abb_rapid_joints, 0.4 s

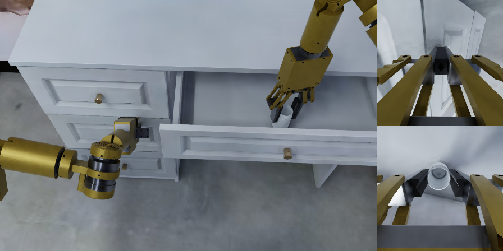R joints 3 75 30 -43 67 113 23, 515 -231 -79, 1 0 -100, 27 -96 0, 37. L joints 22 76 6 -90 -28 86 -11, 577 169 -259, 64 1 -77, -77 -1 -64, 0. Camera 9 -16 649, 54 3 -84, 5 -100 0
T_ROB_R: MoveAbsJ [2.6,74.6,29.9,-42.9,66.7,112.8,23.3], vmax, fine, tool0;
T_ROB_R: g_MoveTo 36.6;
T_ROB_L: MoveAbsJ [22.0,76.4,6.4,-89.6,-28.5,85.9,-10.5], vmax, fine, tool0;
T_ROB_L: g_MoveTo 0.0;

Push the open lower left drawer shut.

T_ROB_R: MoveAbsJ [2.1,74.6,29.9,-43.2,66.7,112.5,23.5], vmax, fine, tool0;
T_ROB_R: g_MoveTo 0.0;
